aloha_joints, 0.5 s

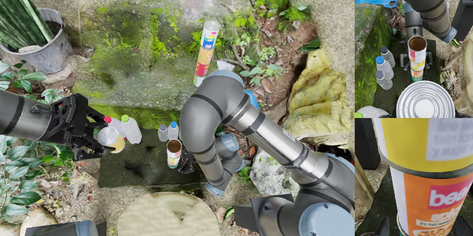R joints -43 -168 -131 73 127 -33, 282 -38 53, -6 82 -57, 100 8 1, 81. L joints -80 -58 -133 -85 56 101, 281 144 444, 1 -57 -82, -100 0 -1, 55. Camera 106 1 913, 43 -9 -90, -11 -99 5
[-1.398, -1.021, -2.326, -1.477, 0.971, 1.769, 0.62, -0.745, -2.939, -2.288, 1.281, 2.218, -0.569, 0.92]

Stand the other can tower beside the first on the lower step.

[-1.398, -1.021, -2.326, -1.477, 0.971, 1.769, 0.45, -0.949, -2.729, -2.469, 1.117, 2.350, -0.775, 0.91]
